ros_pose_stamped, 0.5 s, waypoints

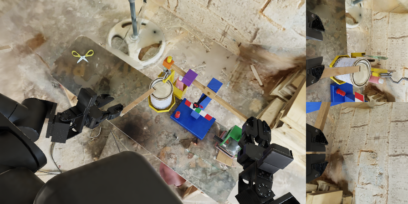R 488 -157 356, 91 21 -35, 22 -97 0, 4. L 292 308 246, 76 -6 -64, -8 -100 0, 32. Camera 148 18 995, 29 21 -93, 58 -81 0
right_pose: {position: {x: 0.4875, y: -0.1566, z: 0.3557}, orientation: {x: -0.815, y: -0.092, z: -0.569, w: 0.065}}
right_gripper: {position: 0.0041}
left_pose: {position: {x: 0.2921, y: 0.3075, z: 0.2456}, orientation: {x: 0.906, y: -0.038, z: 0.422, w: 0.018}}
left_gripper: {position: 0.0320}

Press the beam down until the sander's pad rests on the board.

right_pose: {position: {x: 0.4847, y: -0.1601, z: 0.3827}, orientation: {x: -0.812, y: -0.091, z: -0.573, w: 0.064}}
right_gripper: {position: 0.0035}
left_pose: {position: {x: 0.2921, y: 0.3074, z: 0.2455}, orientation: {x: 0.905, y: -0.038, z: 0.422, w: 0.018}}
